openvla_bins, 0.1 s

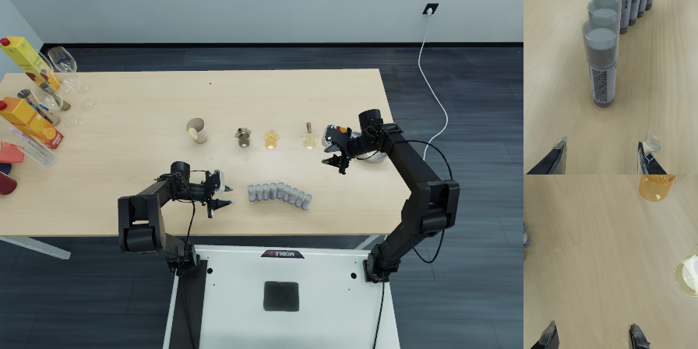R 222 -62 955, -63 20 75, 29 -84 46, 46. L -111 75 974, 86 13 50, 14 87 -48, 46. Camera 957, -1 -47 -88

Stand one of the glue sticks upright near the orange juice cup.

128 127 129 129 128 128 132 128 128 128 128 128 128 132
